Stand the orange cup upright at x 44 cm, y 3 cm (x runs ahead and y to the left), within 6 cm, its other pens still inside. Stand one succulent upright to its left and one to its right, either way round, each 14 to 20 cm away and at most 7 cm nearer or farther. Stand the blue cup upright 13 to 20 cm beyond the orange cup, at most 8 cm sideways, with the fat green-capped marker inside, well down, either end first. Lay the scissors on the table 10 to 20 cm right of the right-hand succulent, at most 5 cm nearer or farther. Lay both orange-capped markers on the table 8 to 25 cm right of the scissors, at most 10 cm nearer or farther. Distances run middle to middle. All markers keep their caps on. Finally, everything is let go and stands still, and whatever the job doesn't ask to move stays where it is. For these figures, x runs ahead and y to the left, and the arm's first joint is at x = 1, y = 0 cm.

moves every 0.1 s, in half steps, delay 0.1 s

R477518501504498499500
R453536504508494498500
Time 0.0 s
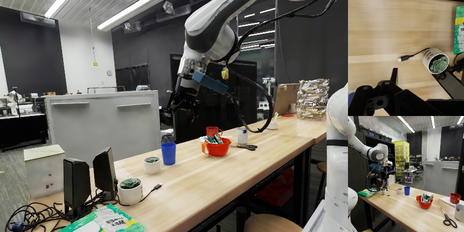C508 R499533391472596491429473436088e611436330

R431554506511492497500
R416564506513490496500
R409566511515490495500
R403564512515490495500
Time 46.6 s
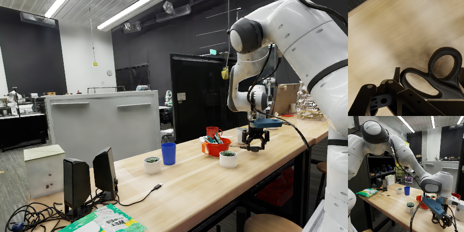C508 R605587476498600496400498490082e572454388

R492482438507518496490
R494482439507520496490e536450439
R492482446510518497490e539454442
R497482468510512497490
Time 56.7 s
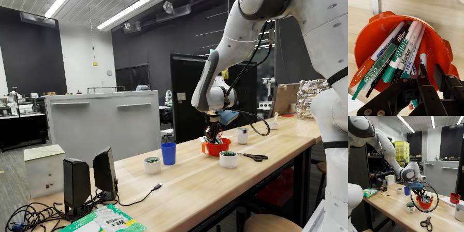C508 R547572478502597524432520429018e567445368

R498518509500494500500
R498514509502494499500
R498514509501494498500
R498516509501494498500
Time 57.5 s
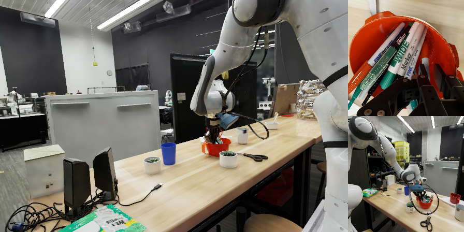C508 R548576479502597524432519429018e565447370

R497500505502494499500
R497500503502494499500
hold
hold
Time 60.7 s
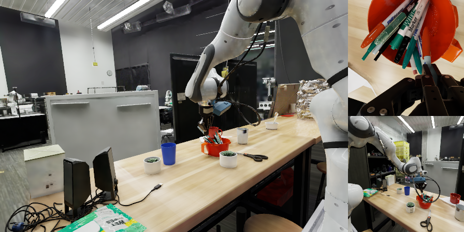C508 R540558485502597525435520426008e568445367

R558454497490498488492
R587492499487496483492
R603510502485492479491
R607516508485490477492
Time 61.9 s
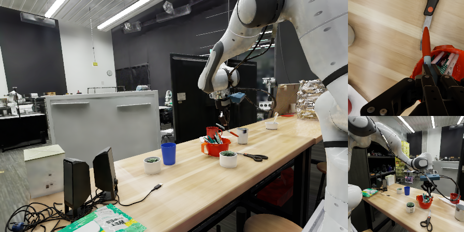C508 R572556486518598505448514416008e570446373

R598514519486488475492
R580510518489492478492
R583512519489490476492
R587516518488490474492e489526539
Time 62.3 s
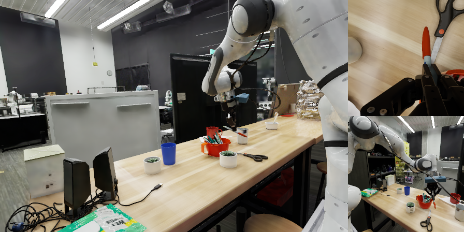C508 R583559488524597499453511413008e568449377

R595520517485488471492e488532543
R578514516491490476492
R580518518489490476492
R582522517489490476492
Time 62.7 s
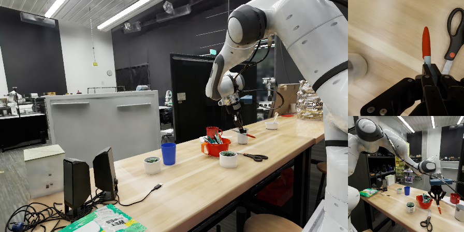C508 R593562488532595495458509410008e567452382

R591528519486488475492
R574520517491490478492
R577526519489490476492
R579530520488490474492
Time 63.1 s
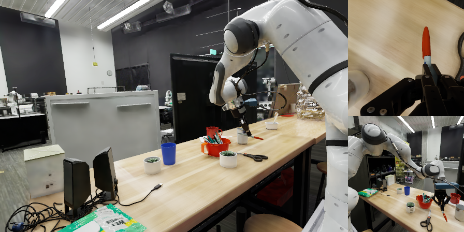C508 R603567489539592490463506407008e565457387

R585536520486488473492
R570526519489490478492
R568532519489490478492
R563532521491490478492
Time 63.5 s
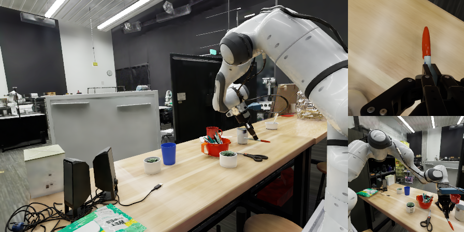C508 R614574490547587485468501405008e563464394

R561532521491490478492
R556530521494490479492
R542518521497492482492
R532514522500494485492
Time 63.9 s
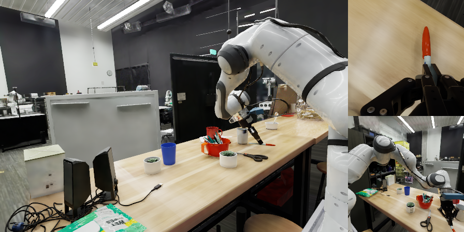C508 R620580490552584482470498405008e562469398

R521512523503494489492
R517510522503494491492
R516510520506496492492
R516510520506496492492
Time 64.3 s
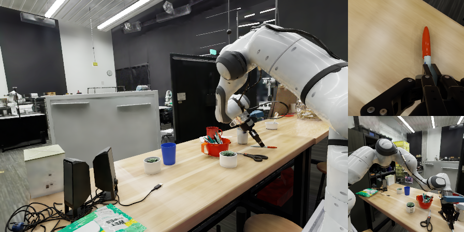C508 R622584490554582480471496404008e562473401

R515510523507496494492
R515510523507496494492
R513510523508496493492
R513504521508496493492
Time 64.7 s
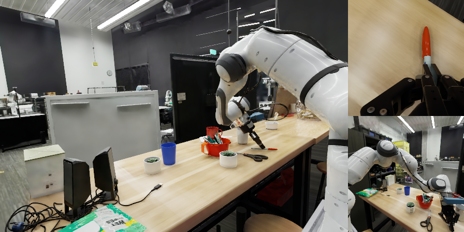C508 R622587490554581480471496404008e562474402

R511498522509496495492
R510496520509498495492
R510496520509498495492
R508496520509498495492
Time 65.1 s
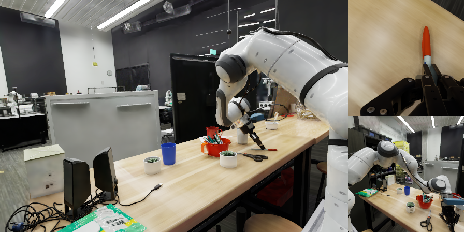C508 R623588490555581480472496404008e562475402

R508496519507498496492
R509496516507498496492
R507496510505500494492
R506496505
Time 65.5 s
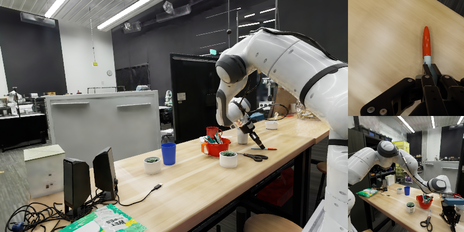C508 R623587492555582483473499404008e562475402

R502496501
hold
hold
hold
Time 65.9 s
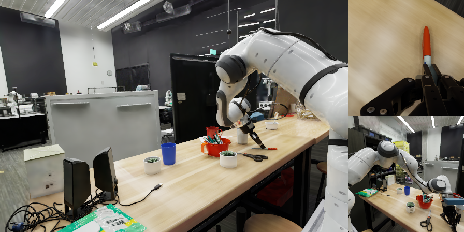C508 R624587493557581484472500404008e562475402

hold
hold
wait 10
R499498496500500500521
R499498496500500500521
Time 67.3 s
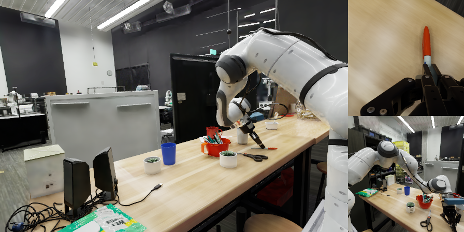C508 R624587493557581484473500404009e562475402

R499498496500500500520
R499498496500500500511
hold
hold
